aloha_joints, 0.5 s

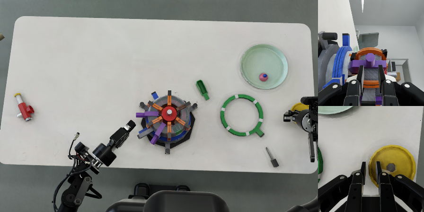R joints 45 -46 20 45 -102 35 17, 422 -468 42, 37 4 -93, 8 -100 -1, 21. L joints 14 9 -68 -76 80 -25 -35, 331 137 130, 79 -62 0, 1 1 100, 25. Camera 140 29 1358, 21 1 -98, 5 -100 0
[0.242, 0.160, -1.190, -1.319, 1.402, -0.431, -0.608, 0.29, 0.785, -0.804, 0.342, 0.791, -1.788, 0.619, 0.305, 0.24]

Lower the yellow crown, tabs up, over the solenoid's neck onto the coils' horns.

[0.242, 0.160, -1.190, -1.319, 1.402, -0.431, -0.608, 0.28, 0.788, -0.782, 0.336, 0.761, -1.797, 0.611, 0.318, 0.24]
